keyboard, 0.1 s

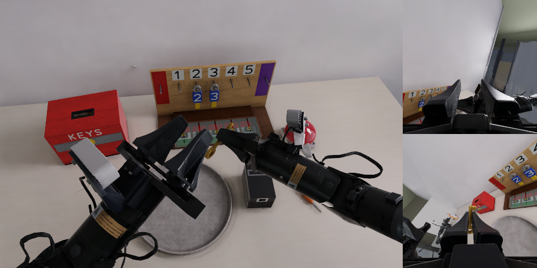R 46 414 316, -82 6 58, 35 85 41, 6. L -16 291 228, 63 -30 72, 66 -28 -70, 45. Camera 698, 0 79 61, 100 0 0

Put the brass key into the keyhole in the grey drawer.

R> x6 L> d1 f21 w7 j5
